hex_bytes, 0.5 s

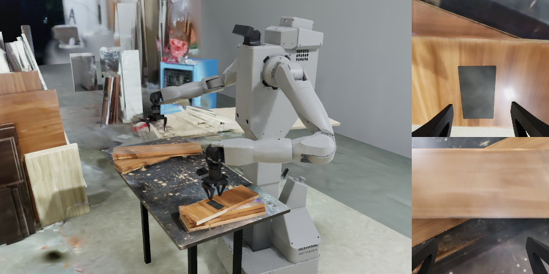R -312 752 2200, 9 85 -52, -99 0 -16, 89. L 41 802 1434, 1 100 0, 75 -1 66, 57. Camera 912, 0 34 94, 100 0 0

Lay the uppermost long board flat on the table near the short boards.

8008008008008008000208047E270E80A80C8065AE
